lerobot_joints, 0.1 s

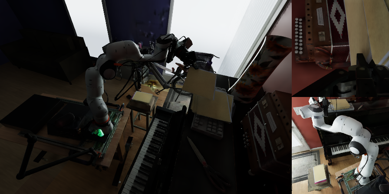R joints 47 10 -13 -81 -79 90 1, 142 -648 702, -81 -57 -16, 13 10 -99, 4. Camera -556 -518 1102, 69 17 -70, 23 -97 0
{"j1.pos": 47.5, "j2.pos": 9.6, "j3.pos": -12.9, "j4.pos": -80.5, "j5.pos": -79.1, "j6.pos": 90.4, "j7.pos": 0.6, "grip.pos": 4}

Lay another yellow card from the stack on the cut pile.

{"j1.pos": 43.8, "j2.pos": 15.2, "j3.pos": -14.0, "j4.pos": -73.5, "j5.pos": -75.4, "j6.pos": 95.1, "j7.pos": -1.7, "grip.pos": 0}
